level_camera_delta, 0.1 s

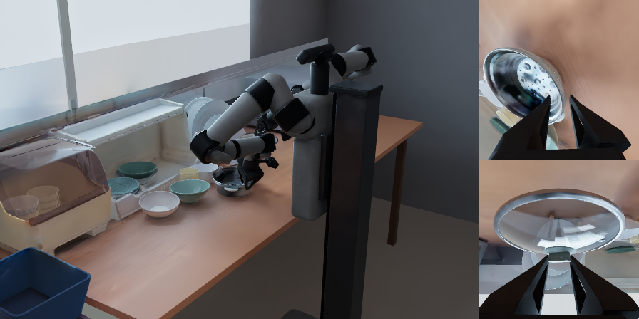R 80 696 2241, -58 74 34, -50 0 -87, 34. L 24 797 1920, -17 92 35, 42 39 -82, 33. Base. Camera 858, 0 34 94, 100 0 0

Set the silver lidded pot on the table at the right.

R500500500500500500466 L499501500500499500502 B500500500
